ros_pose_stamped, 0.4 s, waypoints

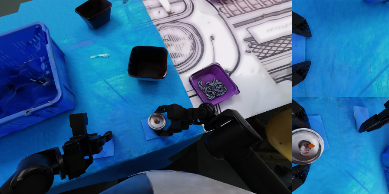R 239 39 20, 0 71 -71, 100 0 0, 76. L 173 285 9, 36 7 -93, 18 -98 0, 56. Camera 145 40 649, 32 7 -94, 5 -100 -6
right_pose: {position: {x: 0.2394, y: 0.0393, z: 0.0204}, orientation: {x: -0.653, y: -0.653, z: -0.270, w: 0.271}}
right_gripper: {position: 0.0757}
left_pose: {position: {x: 0.1733, y: 0.2851, z: 0.0086}, orientation: {x: -0.979, y: -0.090, z: -0.184, w: 0.018}}
left_gripper: {position: 0.0556}

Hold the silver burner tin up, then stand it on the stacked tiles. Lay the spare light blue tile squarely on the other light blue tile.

right_pose: {position: {x: 0.2400, y: 0.0364, z: 0.0311}, orientation: {x: -0.654, y: -0.653, z: -0.269, w: 0.273}}
right_gripper: {position: 0.0347}
left_pose: {position: {x: 0.1468, y: 0.2800, z: 0.0067}, orientation: {x: -0.978, y: -0.092, z: -0.184, w: 0.018}}
left_gripper: {position: 0.0546}
